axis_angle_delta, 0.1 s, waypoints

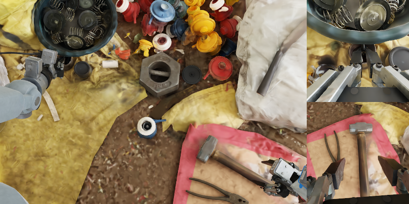R 260 -238 185, 16 50 -85, 95 -30 0, 59. L 503 466 64, 70 0 -72, 0 -100 0, 8. Camera 115 43 1222, 26 6 -96, 23 -97 0

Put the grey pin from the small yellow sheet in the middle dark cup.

right position: 0.0 0.0 0.0; rotation: 0.10 -0.28 -0.96 0.8; gripper: 6.0
left position: 0.1 0.0 -0.8; rotation: -0.20 0.95 0.22 0.8; gripper: 0.0
